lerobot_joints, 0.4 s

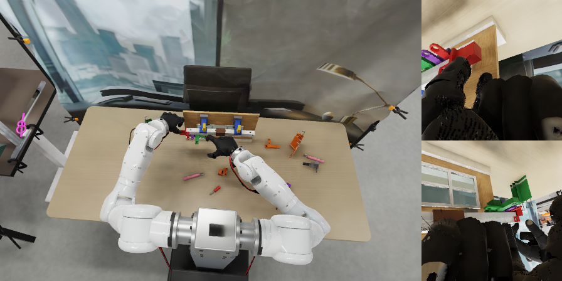R joints -72 -56 48 -116 -46 13 21, 426 36 227, -2 70 -72, -98 -15 -12, 59, tips -42 -113 209, -34 -185 204, -21 -125 110, -6 -125 109, 8 -117 98. L joints 70 -56 -78 -104 50 -7 -51, 521 194 229, 0 -47 -88, 100 7 -4, 22, tips -13 128 204, -3 156 196, -19 123 108, -9 124 93, 8 116 92. Camera -135 20 1262, 50 2 -86, 7 -100 2
{"right_j1.pos": -72.0, "right_j2.pos": -56.0, "right_j3.pos": 47.7, "right_j4.pos": -115.9, "right_j5.pos": -45.9, "right_j6.pos": 12.7, "right_j7.pos": 20.6, "right_grip.pos": 61, "right_thumb_x.pos": -42.5, "right_thumb_y.pos": -113.1, "right_thumb_z.pos": 208.6, "right_index_x.pos": -33.6, "right_index_y.pos": -185.2, "right_index_z.pos": 203.7, "right_middle_x.pos": -20.9, "right_middle_y.pos": -124.8, "right_middle_z.pos": 110.4, "right_ring_x.pos": -5.8, "right_ring_y.pos": -125.0, "right_ring_z.pos": 109.3, "right_little_x.pos": 8.2, "right_little_y.pos": -117.3, "right_little_z.pos": 98.3, "left_j1.pos": 69.9, "left_j2.pos": -55.7, "left_j3.pos": -78.0, "left_j4.pos": -104.4, "left_j5.pos": 49.7, "left_j6.pos": -7.0, "left_j7.pos": -51.3, "left_grip.pos": 24, "left_thumb_x.pos": -12.5, "left_thumb_y.pos": 128.2, "left_thumb_z.pos": 204.2, "left_index_x.pos": -2.7, "left_index_y.pos": 156.5, "left_index_z.pos": 196.3, "left_middle_x.pos": -19.2, "left_middle_y.pos": 123.0, "left_middle_z.pos": 108.1, "left_ring_x.pos": -9.1, "left_ring_y.pos": 124.0, "left_ring_z.pos": 93.5, "left_little_x.pos": 7.6, "left_little_y.pos": 115.6, "left_little_z.pos": 92.4}

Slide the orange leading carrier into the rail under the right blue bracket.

{"right_j1.pos": -86.4, "right_j2.pos": -51.0, "right_j3.pos": 46.1, "right_j4.pos": -117.0, "right_j5.pos": -54.8, "right_j6.pos": 23.3, "right_j7.pos": 12.6, "right_grip.pos": 45, "right_thumb_x.pos": -34.1, "right_thumb_y.pos": -121.6, "right_thumb_z.pos": 207.5, "right_index_x.pos": -26.4, "right_index_y.pos": -176.7, "right_index_z.pos": 202.0, "right_middle_x.pos": -20.9, "right_middle_y.pos": -124.8, "right_middle_z.pos": 110.3, "right_ring_x.pos": -5.8, "right_ring_y.pos": -125.0, "right_ring_z.pos": 109.3, "right_little_x.pos": 8.1, "right_little_y.pos": -117.4, "right_little_z.pos": 98.1, "left_j1.pos": 69.9, "left_j2.pos": -55.7, "left_j3.pos": -78.0, "left_j4.pos": -104.4, "left_j5.pos": 49.7, "left_j6.pos": -7.0, "left_j7.pos": -51.4, "left_grip.pos": 27, "left_thumb_x.pos": -12.0, "left_thumb_y.pos": 128.6, "left_thumb_z.pos": 204.0, "left_index_x.pos": -2.4, "left_index_y.pos": 155.9, "left_index_z.pos": 196.0, "left_middle_x.pos": -19.3, "left_middle_y.pos": 123.1, "left_middle_z.pos": 108.1, "left_ring_x.pos": -9.1, "left_ring_y.pos": 124.0, "left_ring_z.pos": 93.5, "left_little_x.pos": 7.5, "left_little_y.pos": 115.7, "left_little_z.pos": 92.4}
